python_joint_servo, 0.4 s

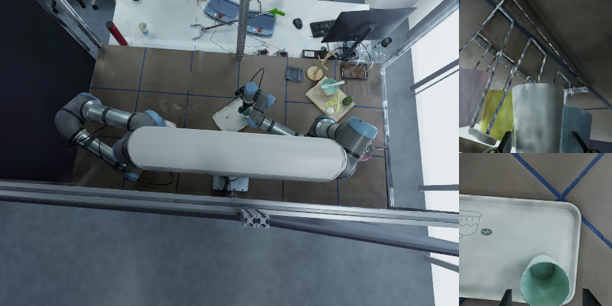R joints 34 -46 92 -97 113 21, 464 -80 122, -1 0 -100, 69 -72 -1, 87. L joints 28 -57 -136 -56 -45 -16, 201 583 141, 75 40 -53, -60 75 -29, 77. Camera -145 16 1581, 18 1 -98, 6 -100 1
right.servo_j([0.590, -0.800, 1.598, -1.690, 1.969, 0.359])
right.gripper.move(0.087)
left.servo_j([0.481, -0.988, -2.374, -0.970, -0.784, -0.279])
left.gripper.move(0.077)

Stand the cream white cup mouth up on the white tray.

right.gripper.move(0.088)
left.servo_j([0.455, -0.973, -2.365, -1.022, -0.777, -0.249])
